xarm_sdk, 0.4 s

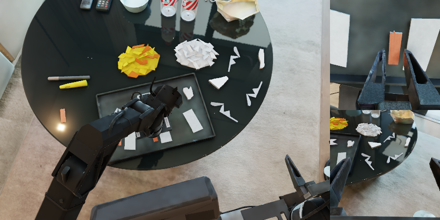R 129 -333 259, 98 2 -21, 4 -100 9, 100. L 322 -12 30, 8 0 -100, 2 -100 0, 23. Camera 103 6 819, 34 -9 -94, -25 -97 0
right.set_servo_cartesian([129.0, -333.1, 259.4, 157.9, -76.6, 23.8])
right.set_gripper_position(850)
left.set_servo_cartesian([322.3, -12.5, 29.8, 179.7, -4.3, 1.3])
left.set_gripper_position(195)

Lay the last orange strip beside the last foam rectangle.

left.set_servo_cartesian([339.3, 16.4, 61.4, 179.8, -4.5, -8.0])
left.set_gripper_position(258)
